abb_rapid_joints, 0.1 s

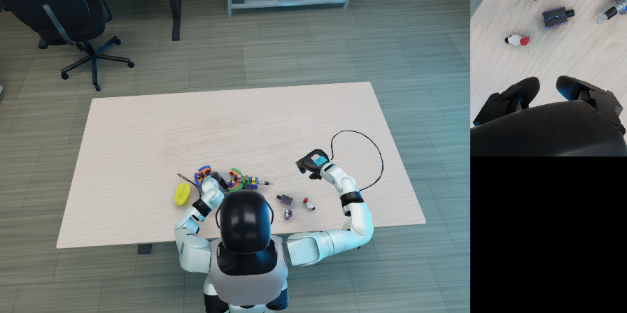R joints -31 -79 20 10 -20 -28 11, 299 -248 174, 0 1 -100, 70 71 0, 20, tips -11 68 125, -10 95 123, -47 42 56. L joints -47 26 -40 -1 23 77 -29, 287 66 57, -30 -58 -76, 90 9 -42, 54, tips 14 48 128, 15 112 132, 46 40 54. Camera -112 27 1105, 47 -1 -88, -5 -100 -2
T_ROB_R: MoveAbsJ [-31.1,-79.4,19.6,10.1,-20.3,-28.3,11.4], vmax, fine, tool0;
T_ROB_R: g_MoveTo 20.0;
T_ROB_R: Set_thumb [-10.6,68.3,125.2];
T_ROB_R: Set_index [-9.6,95.3,123.1];
T_ROB_R: Set_middle [-46.9,42.4,55.7];
T_ROB_L: MoveAbsJ [-47.5,26.1,-40.0,-1.4,22.7,76.8,-28.9], vmax, fine, tool0;
T_ROB_L: g_MoveTo 54.1;
T_ROB_L: Set_thumb [13.6,48.1,127.6];
T_ROB_L: Set_index [15.2,112.1,131.9];
T_ROB_L: Set_middle [45.8,39.6,54.2];

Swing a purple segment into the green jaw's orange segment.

T_ROB_R: g_MoveTo 25.2;
T_ROB_R: Set_thumb [-10.5,68.5,125.1];
T_ROB_R: Set_index [-9.4,94.6,122.9];
T_ROB_R: Set_middle [-46.9,42.4,55.5];
T_ROB_L: MoveAbsJ [-46.7,25.8,-41.4,-4.3,23.4,78.7,-29.2], vmax, fine, tool0;
T_ROB_L: g_MoveTo 60.0;
T_ROB_L: Set_thumb [13.5,48.8,127.6];
T_ROB_L: Set_index [15.2,112.0,131.9];
